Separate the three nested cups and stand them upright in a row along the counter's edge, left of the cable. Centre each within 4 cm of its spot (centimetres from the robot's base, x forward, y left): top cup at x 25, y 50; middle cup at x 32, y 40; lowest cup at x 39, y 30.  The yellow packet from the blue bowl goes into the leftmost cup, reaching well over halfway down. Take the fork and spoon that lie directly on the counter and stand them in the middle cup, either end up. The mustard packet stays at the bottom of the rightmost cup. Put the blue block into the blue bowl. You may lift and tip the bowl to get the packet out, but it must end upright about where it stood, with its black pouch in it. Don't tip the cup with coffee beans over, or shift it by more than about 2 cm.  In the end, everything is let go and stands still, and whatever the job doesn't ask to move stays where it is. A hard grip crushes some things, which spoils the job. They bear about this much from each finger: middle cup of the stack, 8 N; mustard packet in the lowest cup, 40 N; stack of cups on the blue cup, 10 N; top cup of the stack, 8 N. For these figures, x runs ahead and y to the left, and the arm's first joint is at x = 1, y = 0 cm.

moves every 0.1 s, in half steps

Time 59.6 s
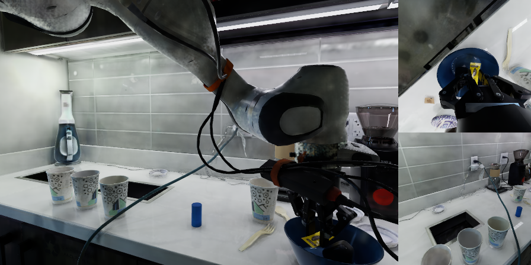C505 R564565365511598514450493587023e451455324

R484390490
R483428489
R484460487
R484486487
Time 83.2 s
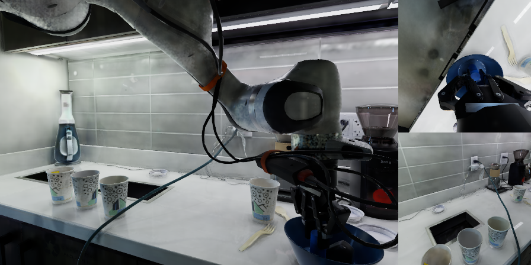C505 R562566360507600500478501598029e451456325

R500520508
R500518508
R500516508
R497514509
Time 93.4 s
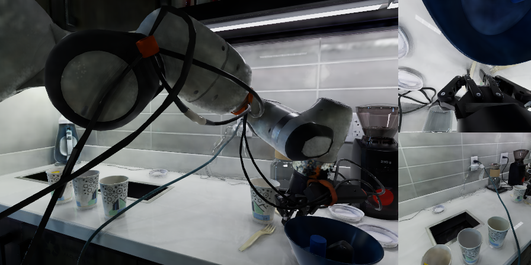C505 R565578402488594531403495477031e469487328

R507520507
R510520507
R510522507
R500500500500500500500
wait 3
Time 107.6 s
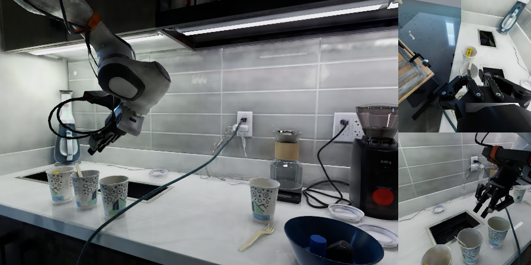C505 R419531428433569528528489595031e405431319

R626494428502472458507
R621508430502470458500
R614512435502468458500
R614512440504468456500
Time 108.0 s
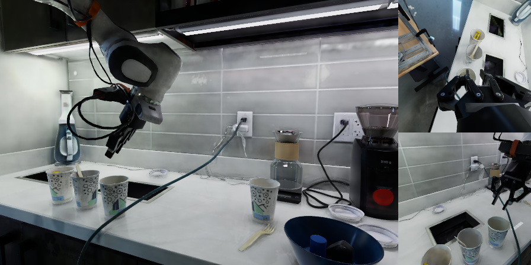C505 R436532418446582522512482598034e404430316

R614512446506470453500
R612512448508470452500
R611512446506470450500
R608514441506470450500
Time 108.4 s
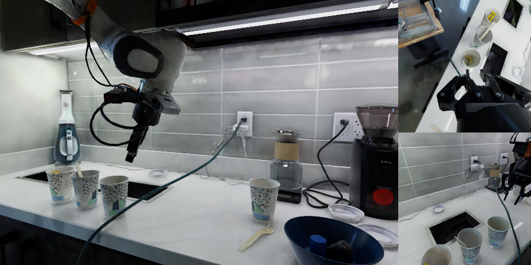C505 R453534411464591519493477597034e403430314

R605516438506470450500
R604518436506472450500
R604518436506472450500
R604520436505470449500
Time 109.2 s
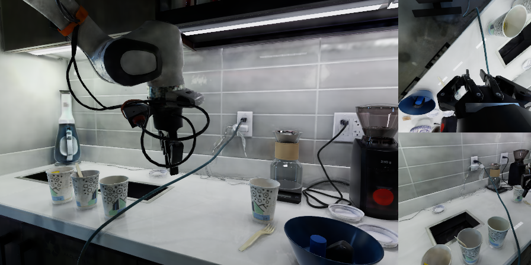C505 R485539396505597524457480588034e399429309

R615524431504470450500
R618526430504468450500
R629534427504468450500
R639544429502468452500
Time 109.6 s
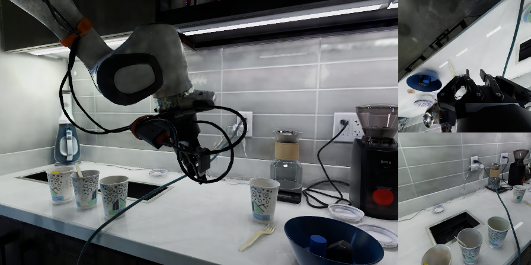C505 R503542386526592531441490580034e402429309

R648570437501472459500
R637580454501478467500
R610578473497482477500
R592588497497488486500
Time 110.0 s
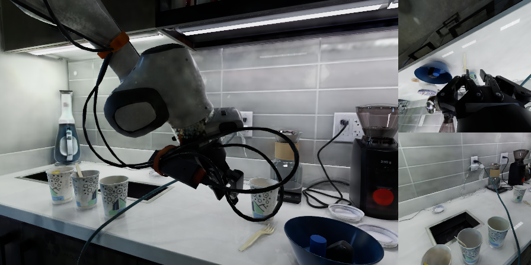C505 R519551376536586536433497574034e413432314

R582596513497490492500
R571596522497494494500
R565596525496494496500
R558584523497496497500
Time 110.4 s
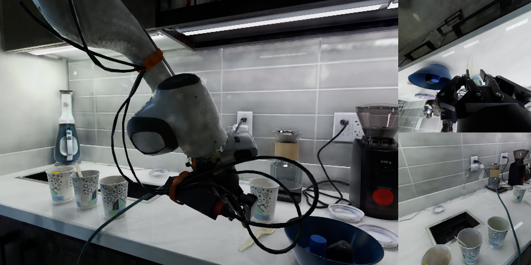C505 R526564376537586535432500573034e425437321

R551570522
R546556519
R540544519
R533530518
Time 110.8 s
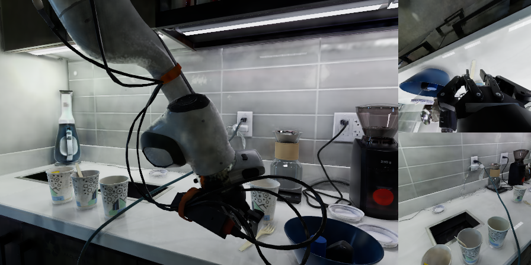C505 R529572377537586535431500573034e433441324

R527518515
R523510514
R521506512
R519506512
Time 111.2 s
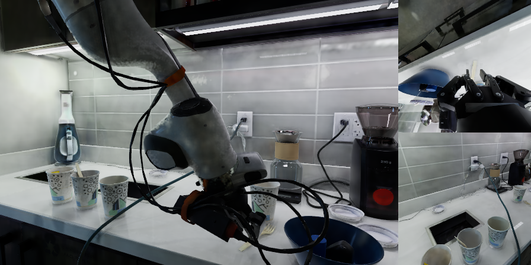C505 R530573378537586535431500573034e435443325

R519506512
R516508510
R511506505
R507504501
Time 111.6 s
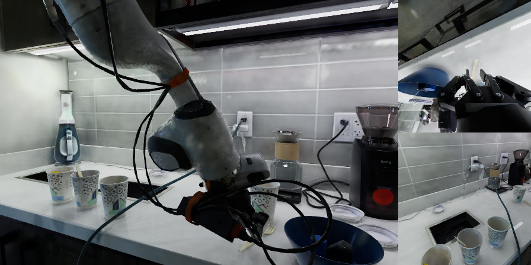C505 R532574379538586535431500572034e437444325

hold
hold
R497498500
R497498500
R497498500
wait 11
R493500499500498500500
R486504497500496500500
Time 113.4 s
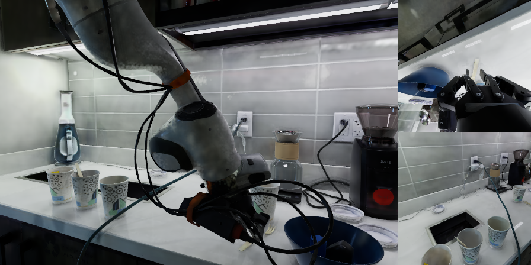C505 R533574379538586536431501572034e437444325

R486504497
R487508496
R489512495
R489516492497498503500
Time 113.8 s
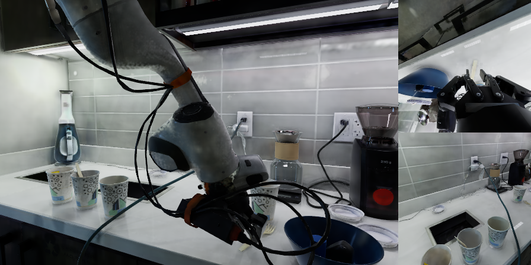C505 R531575379537585536430500571034e437444324

R490520493
R490524493
R491526494
R496526496
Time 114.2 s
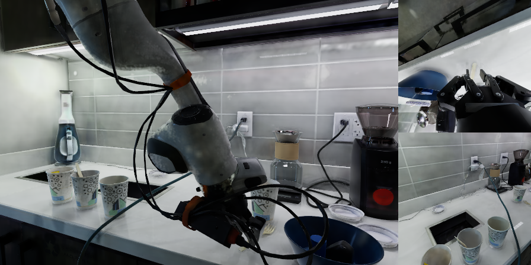C505 R530576379536586536429500571034e438444324

R499526496
R500526497
R503526500
R504524501
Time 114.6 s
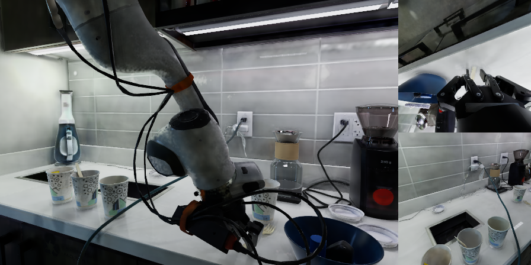C505 R529578378536586535429500571034e439445324

R509524503
R510524504
R510528504
R510532504
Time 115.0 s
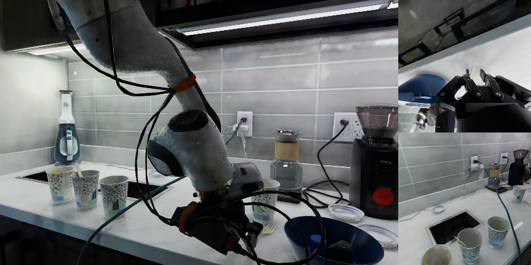C505 R529579378536586536429501571034e440445323

R500500500
hold
hold
R496502499
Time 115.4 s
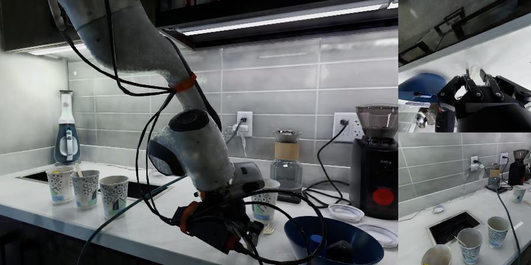C505 R529578378537586536429501570034e440445323

R496502499501502501466
R494502500501500501466
R496500499501500501469
R496502499501500501478
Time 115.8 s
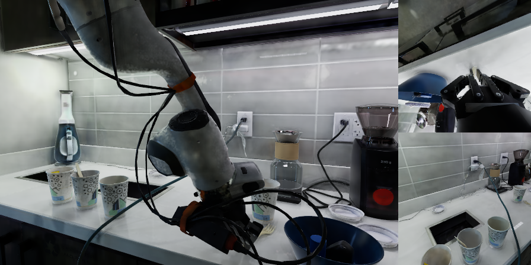C505 R529578378537586536429501571012e440445323

R496500499501500501487
R496498499501500501489
R494488494500500500489
R494476492500500500489
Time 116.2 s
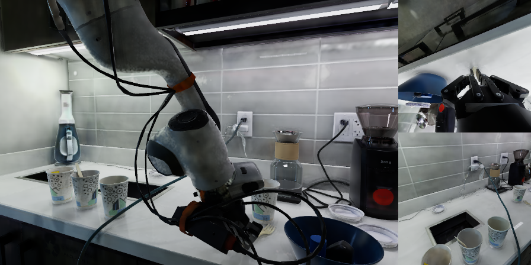C505 R529578378537586535429501571011e439445323

R493452487
R491428483
R486402480
R480386475
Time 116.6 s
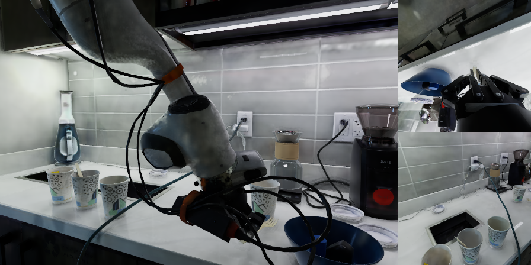C505 R529570375537586535429502571011e432440322

R477386475
R474394475
R476428482
R481460490
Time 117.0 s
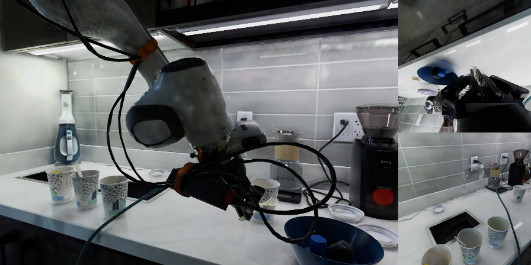C505 R527556371537586535430501571011e421434317

R486484497
R494496503
R499498504
R503494506
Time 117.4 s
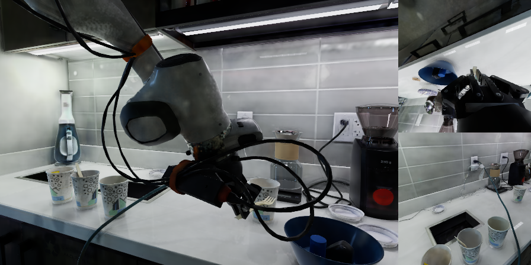C505 R526555371537586535430501571011e419433316

R504494504
R504494504
R504494504
R504494504
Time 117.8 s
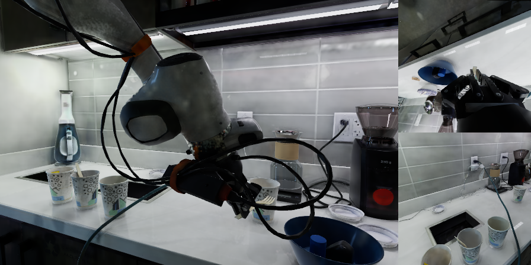C505 R526555371537586535429501571011e419433316

R504496504
R503498503
R504500501
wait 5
R486482509
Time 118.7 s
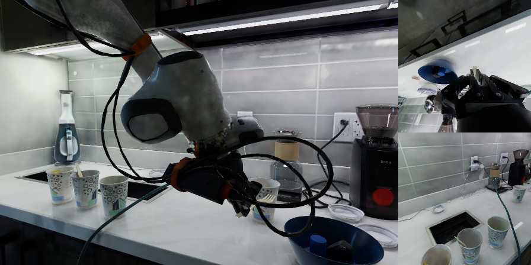C505 R526554371537586536429501571011e418433315

R472462517
R451438528500506508490
R448444522500506508490
R430432518497512514490
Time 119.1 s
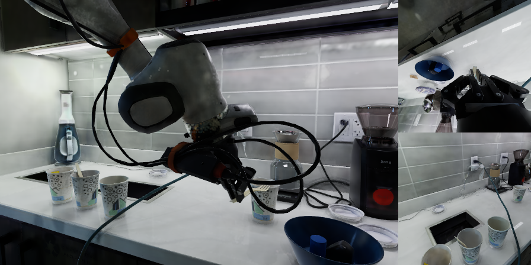C505 R523547377534587535430499572011e413432313

R415426518495520526490
R403414525492526534490
R403410528492530537490
R411410531491532538490
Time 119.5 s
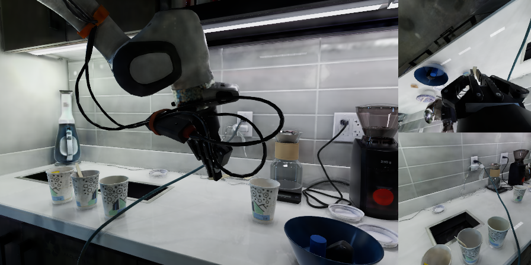C505 R509536381521593529440489579011e403429309

R420418531491534538490
R428428531488534538490
R434438533489532540490
R438444535489532540490
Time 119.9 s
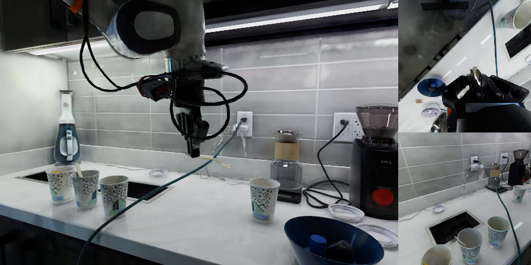C505 R497524386505597522457482589011e397429307

R438448538489532540490
R438452543489532543490
R436456552491532544490
R436462557492532545490
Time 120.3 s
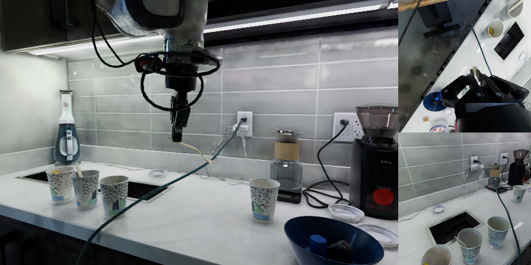C505 R486516389488598517477481595011e398429308

R434468562494532544490
R433470566494532544490
R429474567492532545490
R425474569492532545490
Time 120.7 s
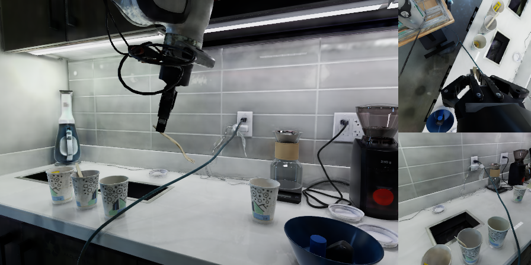C505 R475511396470594516497482598011e402429311

R420478570492532545490
R416478572494532547490
R409482573494532547490
R405484575492532545490
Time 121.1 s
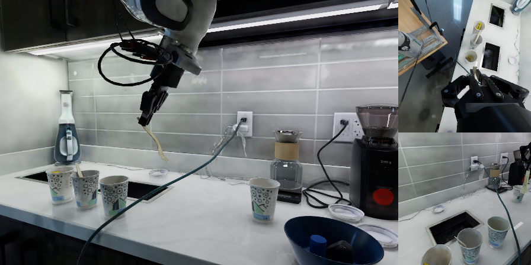C505 R461507404452586519517487598011e405430313

R396488578492532545490
R388490581491532544490
R389498576492526540490
R391504569493522533490
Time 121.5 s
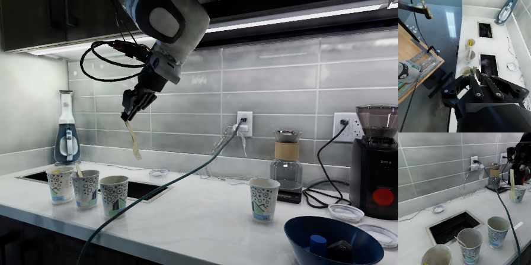C505 R446505414438575524532496595011e405430314

R406510556495516523490
R421510549497512511490
R451510533499510504490
R473510524500508500490
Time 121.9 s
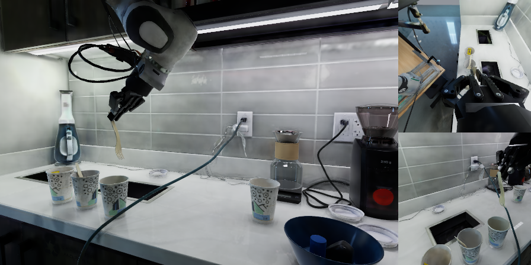C505 R435505420433571524534501594011e405430315

R487508516501508499490
R495508511501508499490
R495508511501508499490
R495508511501508499490
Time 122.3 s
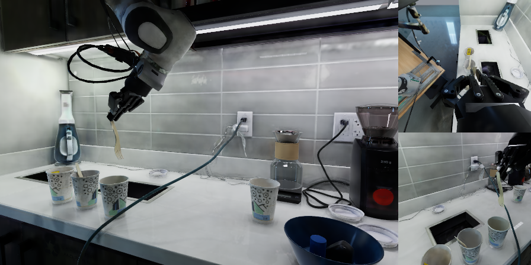C505 R435505421434571524535501594011e404430315

R494508509501508499490
R494506506
hold
hold
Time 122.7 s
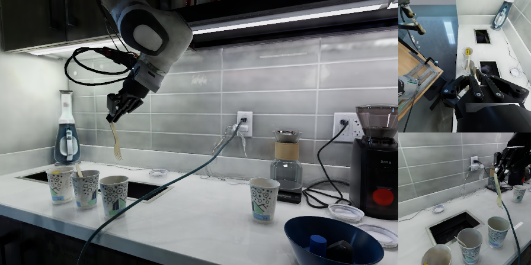C505 R434506422435571526538500593011e403430315

hold
hold
hold
hold
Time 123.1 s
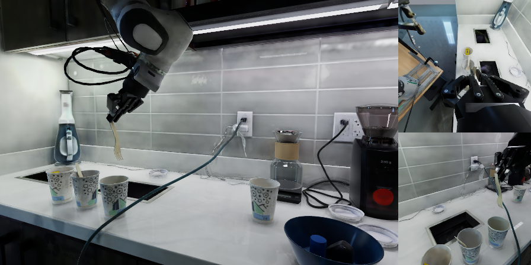C505 R434506421435571527538500592011e402430314

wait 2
R482500507
R463502515
R440504525
R420506531
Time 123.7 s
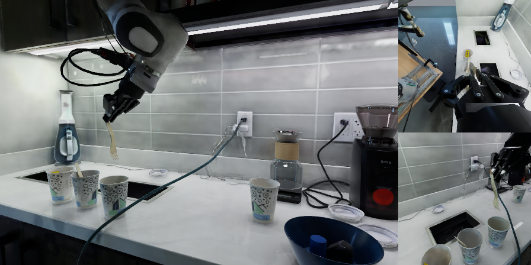C505 R429506424434570527538500593011e401430314

R406506534
R399504535499498499490
R397506534
R399508533
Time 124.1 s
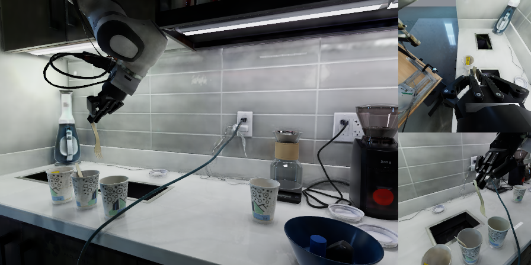C505 R413507430434570526537501593011e397430314

R406524531
R411536528
R442562516
R470582507
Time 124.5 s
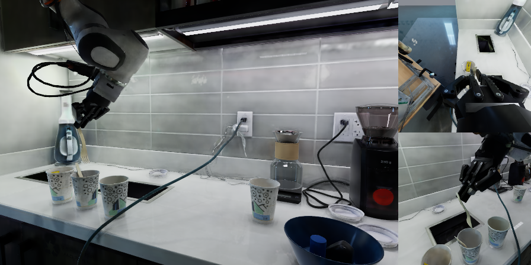C505 R401513435434571526537501593011e395430314

R494588500
R504590501
R506580503504496501490
R503572506504494501490
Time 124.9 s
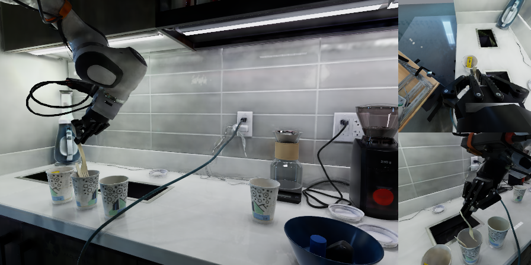C505 R402526433435572526539502592011e397430316

R499562507504494501490
R497554509504494501490
R496546507504494501490
R496540507504494501490
